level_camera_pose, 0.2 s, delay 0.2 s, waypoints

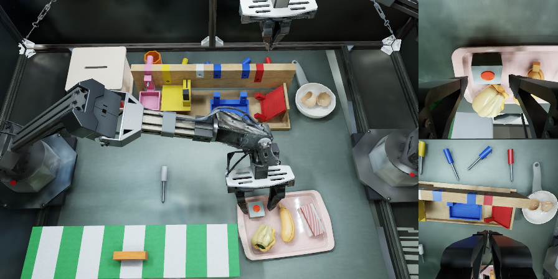R 141 528 503, -1 100 1, 100 1 9, 0. L 121 735 180, 5 91 -41, 99 -1 12, 52. Camera 770, 0 90 44, 100 -1 0
R535632376499600501600501509000 L530684295505591459599499512052

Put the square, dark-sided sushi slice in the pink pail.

R535632376500600501600500510000 L530685295505591459599500512052
